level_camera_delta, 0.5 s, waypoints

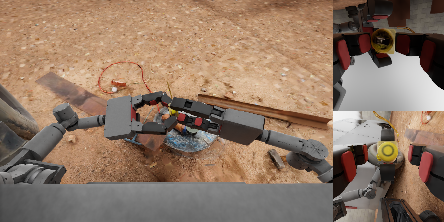R 44 506 371, -91 11 40, 18 97 15, 106. L 32 505 386, 98 -20 6, -10 -20 98, 25. Base. Camera 951, 0 80 59, 100 0 0

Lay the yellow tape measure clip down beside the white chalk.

R493501503500500500499 L500500500500500500490 B500500500
